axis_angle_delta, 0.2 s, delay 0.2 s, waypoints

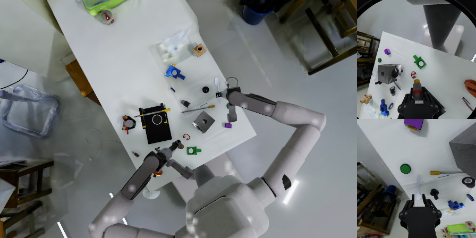R 406 -345 66, 24 -10 -97, 39 92 0, 27. L 300 18 113, 0 -39 -92, -31 87 -38, 30. Camera 352 -34 1318, 5 -2 -100, -55 -84 -1

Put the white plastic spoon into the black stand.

right position: 0.1 0.0 0.0; rotation: 0.42 -0.49 0.76 0.1; gripper: 2.7
left position: 0.7 -3.1 2.1; rotation: 0.14 -0.71 -0.68 18.3; gripper: 0.0
